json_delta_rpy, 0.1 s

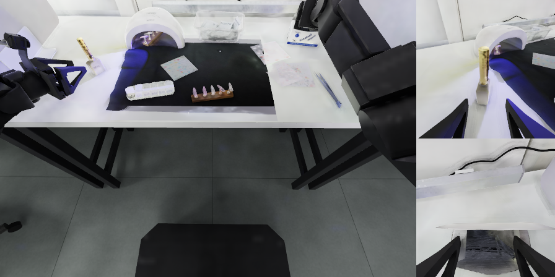R 841 -295 68, 78 -13 -62, -17 -99 0, 66. L 629 382 56, 86 -46 -23, -47 -88 0, 47. Base. Camera 219 24 390, 50 0 -86, 1 -100 1

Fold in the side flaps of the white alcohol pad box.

{"right": {"position": {"x": -3.2, "y": 6.6, "z": 7.7}, "rotation": {"roll": 0.6, "pitch": 0.4, "yaw": 0.5}, "grip": 0.68}, "left": {"grip": 0.48}}
